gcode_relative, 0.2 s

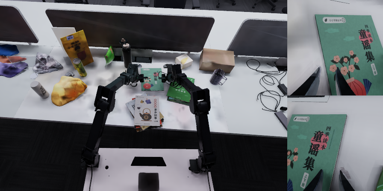R 608 -108 23, 54 42 -73, 30 -91 -30, 28. L 596 66 29, 59 -35 -73, -18 -93 31, 27. Camera -166 26 978, 54 1 -84, 3 -100 1

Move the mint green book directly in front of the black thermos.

T1 G91 G1 X-1.2 Y0.0 Z-6.6 A-0.3 B0.6 C0.3 S27.4
T2 G91 G1 X-0.8 Y0.7 Z-7.2 A0.0 B0.0 C0.0 S26.3
